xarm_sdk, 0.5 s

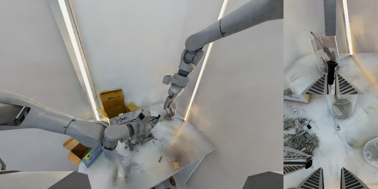R 355 -150 224, 4 20 -98, 68 -72 -12, 31. L 311 -78 152, 64 -68 -36, -76 -62 -18, 12. Base. Camera -119 24 603, 86 0 -51, 0 -100 0
right.set_servo_cartesian([355.2, -149.9, 224.2, -173.2, -9.6, 42.2])
right.set_gripper_position(219)
left.set_servo_cartesian([311.0, -78.3, 152.3, -153.7, -66.1, -75.0])
left.set_gripper_position(88)
base.move(0.0, 0.0, 0.0)

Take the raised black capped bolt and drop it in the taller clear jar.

right.set_servo_cartesian([335.3, -134.6, 218.0, -170.2, -11.2, 41.4])
right.set_gripper_position(232)
left.set_servo_cartesian([309.5, -90.8, 153.4, -145.4, -70.4, -83.1])
left.set_gripper_position(50)
base.move(-0.1, 0.0, 0.0)
